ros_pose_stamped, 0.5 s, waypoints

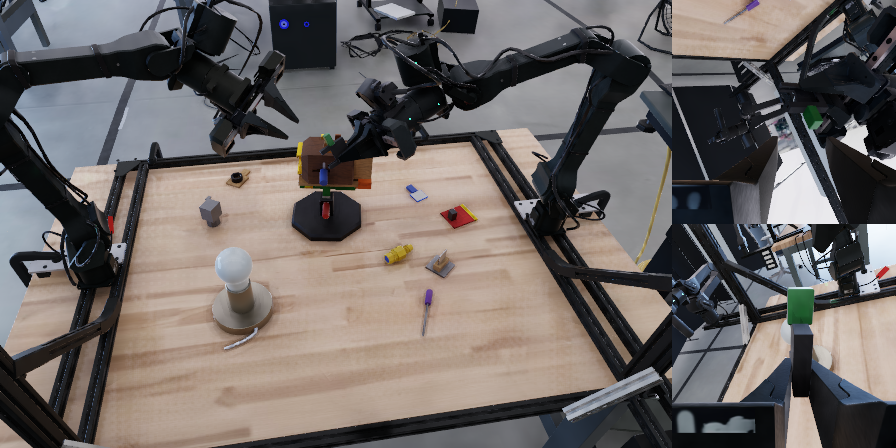R -22 -15 270, -34 88 -33, 90 21 -38, 8. L 9 74 319, -46 -79 -40, 67 -60 43, 30. Camera -659 95 726, 72 -11 -69, -15 -99 0
right_pose: {position: {x: -0.0217, y: -0.0152, z: 0.2704}, orientation: {x: -0.589, y: -0.563, z: -0.223, w: 0.535}}
right_gripper: {position: 0.0084}
left_pose: {position: {x: 0.0087, y: 0.0736, z: 0.3190}, orientation: {x: 0.803, y: 0.231, z: -0.397, w: 0.381}}
left_gripper: {position: 0.0295}

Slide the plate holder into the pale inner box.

right_pose: {position: {x: -0.0178, y: -0.0159, z: 0.2744}, orientation: {x: -0.558, y: -0.594, z: -0.193, w: 0.545}}
right_gripper: {position: 0.0000}
left_pose: {position: {x: 0.0148, y: 0.0605, z: 0.3290}, orientation: {x: 0.801, y: 0.208, z: -0.434, w: 0.356}}
left_gripper: {position: 0.0288}
